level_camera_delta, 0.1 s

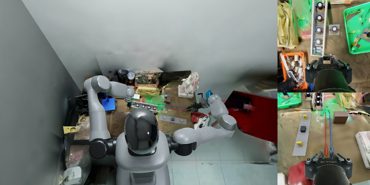R 428 1467 638, -56 82 10, 19 0 98, 20. L -108 1387 649, -1 100 10, -13 9 -99, 25. Camera 1502, -2 87 49, 100 2 0

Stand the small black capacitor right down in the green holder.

R500500500500500500500 L510505521502505504475
